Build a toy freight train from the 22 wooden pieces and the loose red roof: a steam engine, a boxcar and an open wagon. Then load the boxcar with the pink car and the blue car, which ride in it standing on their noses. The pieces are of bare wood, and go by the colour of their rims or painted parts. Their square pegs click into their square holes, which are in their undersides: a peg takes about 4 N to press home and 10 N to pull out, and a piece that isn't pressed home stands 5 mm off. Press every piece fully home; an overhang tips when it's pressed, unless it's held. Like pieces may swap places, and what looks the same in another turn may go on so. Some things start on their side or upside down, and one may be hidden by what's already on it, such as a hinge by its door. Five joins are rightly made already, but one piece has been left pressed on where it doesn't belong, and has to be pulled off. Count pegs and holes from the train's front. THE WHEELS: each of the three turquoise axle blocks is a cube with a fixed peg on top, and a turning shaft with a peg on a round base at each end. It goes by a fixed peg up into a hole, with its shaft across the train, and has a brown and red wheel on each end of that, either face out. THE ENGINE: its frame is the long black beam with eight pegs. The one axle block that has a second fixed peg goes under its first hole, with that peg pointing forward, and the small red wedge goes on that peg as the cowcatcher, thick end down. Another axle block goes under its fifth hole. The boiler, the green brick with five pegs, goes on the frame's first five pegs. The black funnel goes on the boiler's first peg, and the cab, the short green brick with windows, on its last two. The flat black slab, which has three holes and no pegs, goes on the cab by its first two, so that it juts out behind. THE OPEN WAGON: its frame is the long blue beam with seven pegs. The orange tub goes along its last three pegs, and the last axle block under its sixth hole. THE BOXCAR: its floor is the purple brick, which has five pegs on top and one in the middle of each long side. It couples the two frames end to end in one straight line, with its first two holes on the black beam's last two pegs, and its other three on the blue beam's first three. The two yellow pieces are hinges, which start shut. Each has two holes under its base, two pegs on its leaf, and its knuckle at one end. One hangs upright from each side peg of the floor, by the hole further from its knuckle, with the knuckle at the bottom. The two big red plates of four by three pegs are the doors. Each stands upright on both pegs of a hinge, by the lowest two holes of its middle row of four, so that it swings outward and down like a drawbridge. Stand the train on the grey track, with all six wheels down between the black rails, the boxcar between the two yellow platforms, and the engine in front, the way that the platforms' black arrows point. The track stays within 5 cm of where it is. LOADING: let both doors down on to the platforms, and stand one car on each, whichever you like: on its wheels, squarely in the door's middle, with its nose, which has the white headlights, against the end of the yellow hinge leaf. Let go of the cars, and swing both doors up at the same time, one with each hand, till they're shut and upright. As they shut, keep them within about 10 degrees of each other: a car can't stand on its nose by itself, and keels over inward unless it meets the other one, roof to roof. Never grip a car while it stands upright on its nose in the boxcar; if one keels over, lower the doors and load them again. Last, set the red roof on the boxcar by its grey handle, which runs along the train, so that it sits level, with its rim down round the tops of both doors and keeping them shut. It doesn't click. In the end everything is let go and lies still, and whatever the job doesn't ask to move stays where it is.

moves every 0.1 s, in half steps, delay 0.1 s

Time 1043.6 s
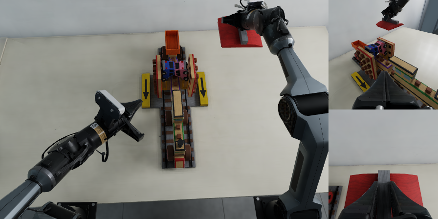C564 R561654414496569573600501504020 L482652331562534571574505433000

R424438465504496502490 L511562535477492510500
R424438463 L514558539478494511500
R428442461 L514548534482496509500
R430446457504498502490 L512540529486496506500
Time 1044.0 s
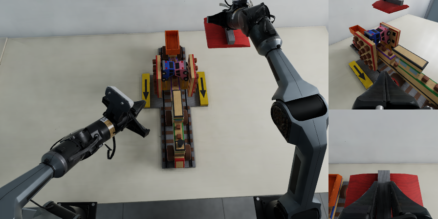C564 R547649409494569572600502507020 L484661336558545568576501435000

R433448456 L510536523490498506500
R433450454 L508524515495498506500
R433454452 L503514511495498504500
R434454450502500501490 L503508508
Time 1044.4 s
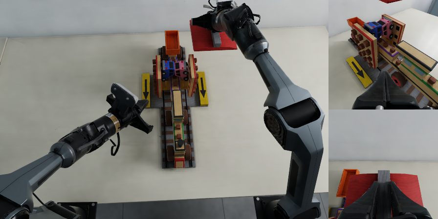C564 R534645402493569572600502508020 L485665338557548567577499436000

R434458448 L502506505
R436462445500502500490 L502508505
R439466444 L502508505
R440470442500504500490 L502508505
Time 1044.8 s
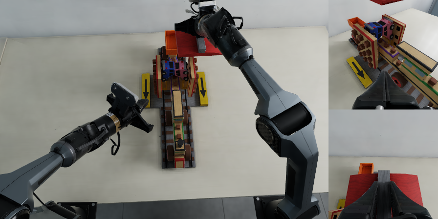C564 R521643394492570571600502509020 L485664339556548567577499436000

R442476443 L501508503
R447480446501506498490 L501508503
R467480460 L503508504
R477492470 L501508503
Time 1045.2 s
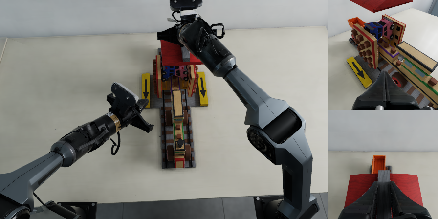C564 R510641385493570571600501508020 L485664339556548567577499436000

R484508478501504498490 L501508503
R489516483 L501508503
R490514484499504497490 L501508503
R492506489 L501508503
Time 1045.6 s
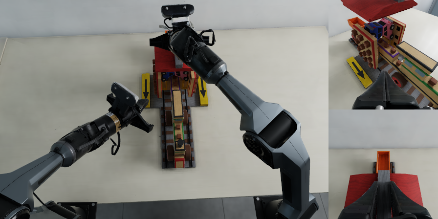C564 R506644381495571571600501506020 L485665339556549567577499436000

R497506494 L503506504
R504512497 L503504504
R505516498
R504512500
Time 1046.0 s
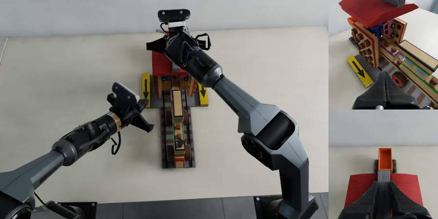C564 R505648380496572570600500505020 L485665339556550567577500436000

R504508502
R504502502
R505494503
R504490500
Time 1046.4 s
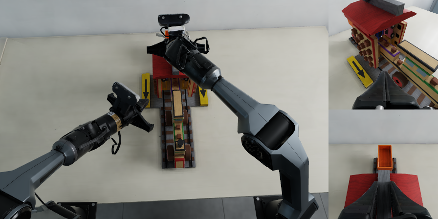C564 R505651380496572570600500505020 L485665339556550567577500436000

R504488500
R504488500
R506486501
R506486501
R504486500
R504486500
R504486500
R504486500
R504486497
R503488499
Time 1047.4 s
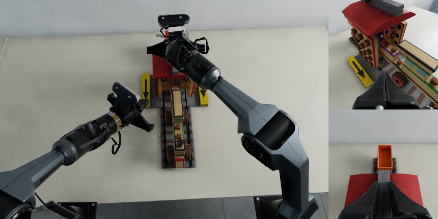C564 R506650380496571570600500505020 L485665339556550567577500436000

R503492499
R503494499
R503494499
R503494499
R501494498
R502496501
R502496501
R500496500
R500496500
R502496501
R502496501
R503502499
R504506500
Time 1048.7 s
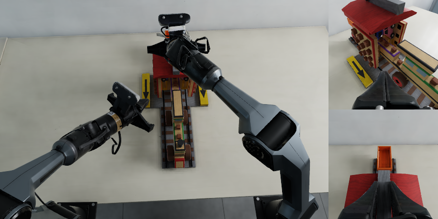C564 R506650380496571570600500506020 L485665339556550567577500436000

R504512500
R504512502
R504508502
R504506502
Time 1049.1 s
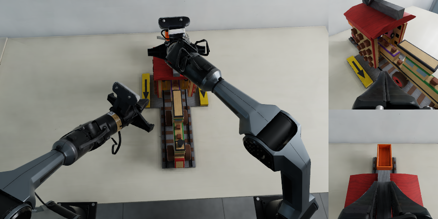C564 R506653380496571570600500506020 L485665339556550567577500436000

R504508502
R504504502
R504500502
R504496502
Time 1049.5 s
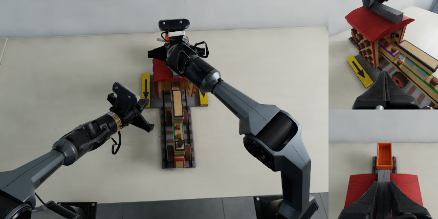C564 R506654380496571570600500506020 L485665339556550567577500436000

R504496502
R504496500
R504496500
R504496500
R504496502
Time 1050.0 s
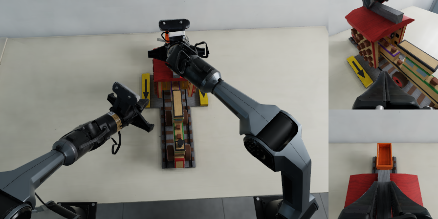C564 R506654380496571571600500506020 L485665339556550567577500436000

R504498502
R504498502
R504498502
R504498502
R504498502
R504498502
R504500502
R506504501
R504508500
R504508502
R504508502
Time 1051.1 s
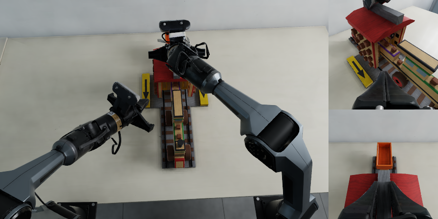C564 R506655380496571571600500506020 L485665339556550567577500436000

R503508504
R504510502
R502512501
R502510501
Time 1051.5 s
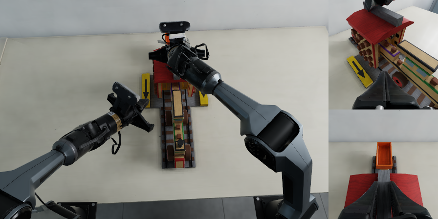C564 R506656380496571571600500506020 L485665339556550567577500436000

R504504502
hold
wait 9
R500504500499500497525 L474488511504490505540
R500504500499500497525 L448476523509480509540
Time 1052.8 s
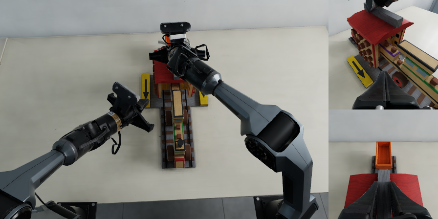C564 R507656380496570571600500506024 L485666339555550567577500437011

R500506500499500497519 L430466531512474511540
R500506500 L417460529511470513538
R498506499 L413458525508468511524
R498506499 L412460518507468513509
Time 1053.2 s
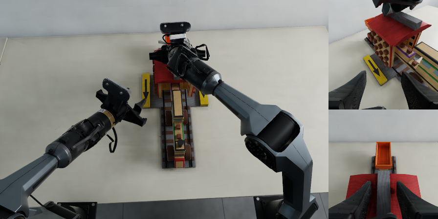C564 R507656380496570571600500506043 L473661344541550576585509449068

R498506499 L410464508503468513500
R498506499 L410466496500470513500
R498506499 L408468491496470512500
R498506499 L435476491499478506500
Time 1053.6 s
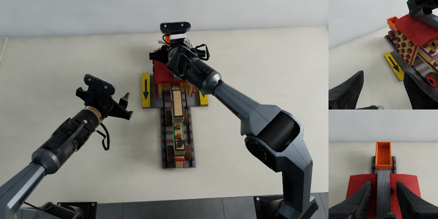C564 R507656380496570571600500506043 L459656344524553582592515463069

R502480488 L439478478494480503500
R503454477 L438478463489480503500
R505434469496498498500 L428476452485480503500
R501442471 L447484464487486503500
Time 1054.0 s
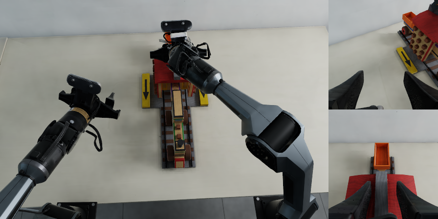C564 R508652379498570571600499504043 L449652339513558581595516474069

R525458470494494499500 L469484450488496498500
R548474468488492496500 L485482434484502492500
R567480467485490494500 L489476418482506491500
R554490478487494495500 L495482439486504493500
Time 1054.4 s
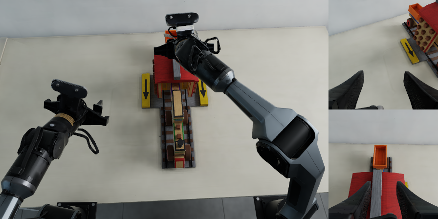C564 R514644375495572569600499508043 L444650330513564575596512474069

R557492473488492496500 L511482445491510491500
R561494464487488495500 L522478444493516487500
R569492459487486495500 L531474440495520488500
R568486456489486499500 L531476449497520489500
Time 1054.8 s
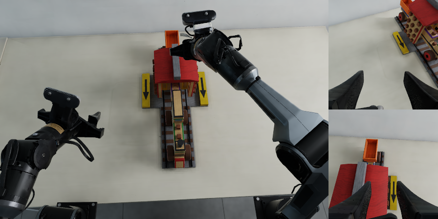C564 R526642370494577563599497513043 L447646319523568570594504465069

R566488451491484500500 L528478458500518491500
R561490451490484502500 L524480467502516492500
R559492447492482503500 L517484480503510495500
R557492442494482503500 L510490489502504496500
